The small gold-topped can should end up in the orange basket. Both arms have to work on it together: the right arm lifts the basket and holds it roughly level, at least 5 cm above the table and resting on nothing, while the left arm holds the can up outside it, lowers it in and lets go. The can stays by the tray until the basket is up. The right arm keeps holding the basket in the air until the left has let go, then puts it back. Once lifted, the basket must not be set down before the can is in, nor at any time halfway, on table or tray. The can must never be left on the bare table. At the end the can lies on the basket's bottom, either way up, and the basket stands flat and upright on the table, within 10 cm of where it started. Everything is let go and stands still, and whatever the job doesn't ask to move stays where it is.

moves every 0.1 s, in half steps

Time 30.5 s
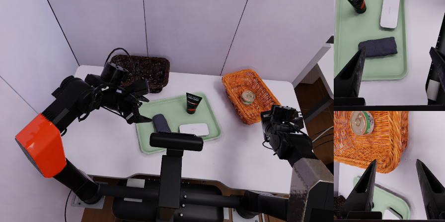C558 R606682352524572565524560424049 L490649342573566518523501403078

R503496484
R503500486
R503506488
R503510490
R503510492494502498500
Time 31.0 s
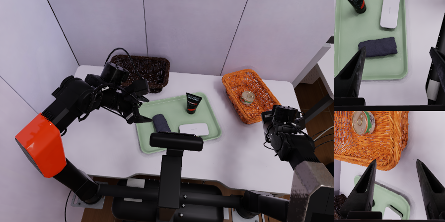C558 R605680351524572565524561424049 L490649342573566518523501403078

R503512492494502498500
R504512494
R503512492494502500500
R503512492494502500500
R505512492494502498500
R505512492494502498500
R505512492494502498500
R503512492494502498500
R504512494494502498500
R504512494494502498500
R503512492494502498500
R503512492494502498500
R503512492494502498500
R504512494494502500500
R504512494
R504510494
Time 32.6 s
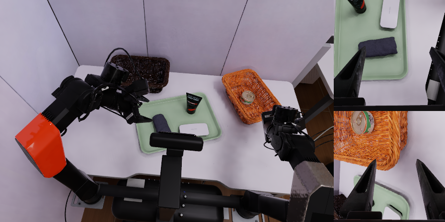C558 R606680350524573565523560424049 L490649342573566518523501403078

R504508494
R504508494
R502508496
R502508496
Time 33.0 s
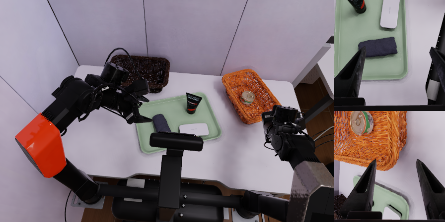C558 R606681350524573564523560424049 L490649342573566518523501403078

done
